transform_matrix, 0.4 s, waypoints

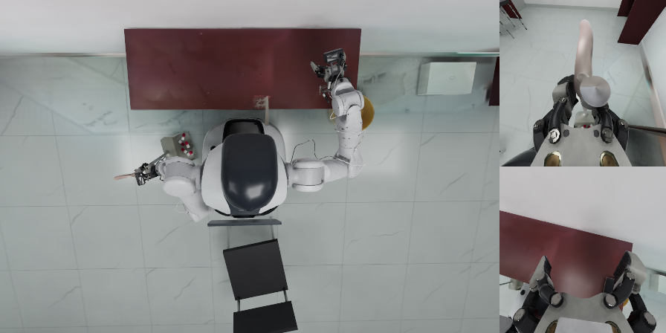R 457 -343 304, 78 22 -59, 27 -96 0, 120. L -102 599 -12, -21 93 -32, 98 22 0, 20. Camera 255 -1 1512, -21 -2 -98, -1 -100 2
right matrix: 0.565 0.266 0.781 0.457 0.154 -0.964 0.217 -0.343 0.810 -0.002 -0.586 0.304; gripper: 0.120
left matrix: -0.066 0.976 -0.206 -0.102 0.312 0.217 0.925 0.599 0.948 -0.004 -0.318 -0.012; gripper: 0.020

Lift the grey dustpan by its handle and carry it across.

left matrix: -0.031 0.994 -0.108 -0.058 0.306 0.112 0.946 0.670 0.952 -0.003 -0.307 0.070; gripper: 0.000
